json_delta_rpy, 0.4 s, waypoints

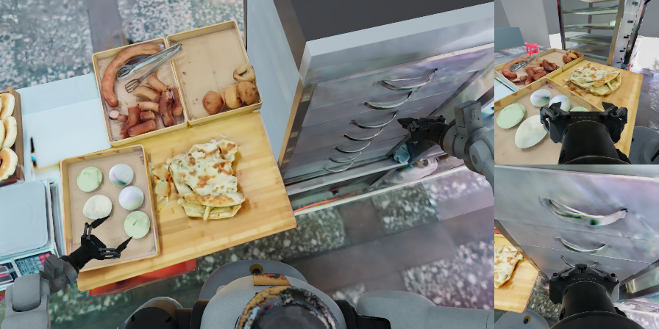R 487 -361 398, 60 25 -76, 40 -92 1, 0. L 249 440 143, 67 -55 -50, -63 -78 0, 101. Camera 91 46 1241, 31 0 -95, -1 -100 0

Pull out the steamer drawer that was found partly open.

{"right": {"position": {"x": 6.8, "y": 4.1, "z": -55.7}, "rotation": {"roll": -0.3, "pitch": 2.1, "yaw": -4.3}}, "left": {"position": {"x": 28.4, "y": -37.2, "z": 48.1}, "rotation": {"roll": -1.3, "pitch": -1.3, "yaw": -3.2}, "grip": 1.00}}
